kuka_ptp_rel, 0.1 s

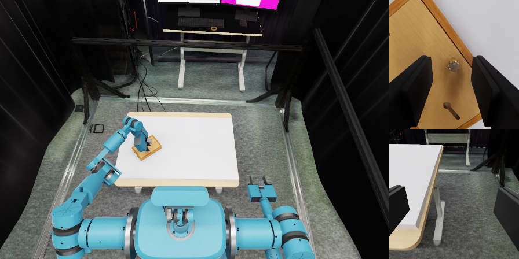R joints 69 -89 76 116 -30 -30 -152, 379 -422 132, 93 0 -37, 0 -100 -1, 72. L joints -138 -88 135 -54 -45 82 57, 622 247 64, 0 -25 -97, -100 -2 0, 32. Camera -182 -21 1433, 57 -2 -82, 0 -100 3

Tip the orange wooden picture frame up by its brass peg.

L: PTP_REL {A1 0.00, A2 -0.13, A3 0.03, A4 0.26, A5 0.05, A6 -0.15, A7 0.04}
L: GRIP(32.5)
